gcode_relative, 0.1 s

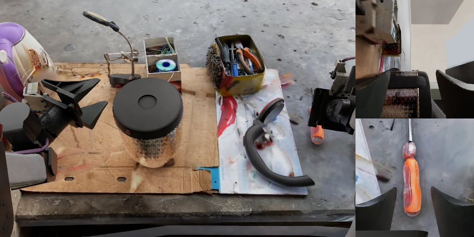R 463 -398 44, 64 -15 -76, -21 -98 1, 58. L 454 202 178, 88 -47 1, 0 2 100, 79. Camera 2 1 705, 58 1 -81, 0 -100 -1

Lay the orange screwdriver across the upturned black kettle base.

T1 G91 G1 X1.7 Y-0.8 Z-2.3 A0.0 B-0.2 C0.0 S58.5
T2 G91 G1 X0.0 Y0.0 Z0.0 A0.0 B0.0 C0.0 S78.3
